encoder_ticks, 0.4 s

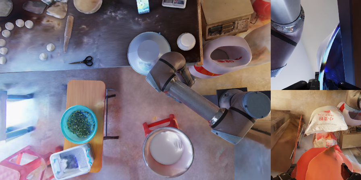R joints 0 -114 76 -51 -63 -90, 257 -436 689, 47 1 -88, 0 100 1, 87. L joints 138 11 107 -171 97 63, 239 620 18, 48 37 79, 79 20 -57, 6. Camera 72 640 1092, 5 11 -99, -8 -99 -11
2044,756,2909,1469,1337,1027,87,3615,2174,3263,102,3147,2770,6

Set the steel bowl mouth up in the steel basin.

2044,756,2909,1469,1337,1027,88,3618,2143,3306,91,3150,2766,0
